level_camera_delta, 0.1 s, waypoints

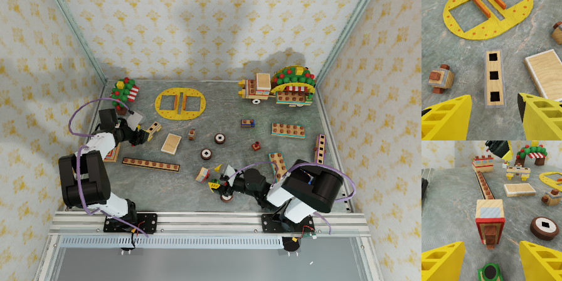R 21 878 328, -88 28 38, 39 -1 92, 58. L -292 861 536, 40 70 59, 82 0 -57, 50. Camera 954, 1 87 49, 100 -1 0

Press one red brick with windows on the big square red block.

R492500502499500501500 L500500501500500500501
